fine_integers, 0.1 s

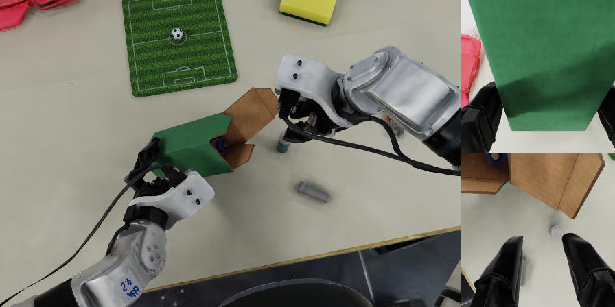R 323 -108 133, 17 45 -87, 86 -50 -9, 34. L 330 76 70, 85 -31 -42, -53 -45 -72, 64. Camera 103 28 672, 34 -7 -94, -20 -98 0
32322,-10755,13318,-24136,-13493,-5480,3417,32960,7587,7018,-19451,14447,-14790,6400

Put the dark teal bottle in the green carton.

32863,-11922,12153,-24446,-13849,-5725,3379,32941,7327,6997,-19161,13902,-15116,2284
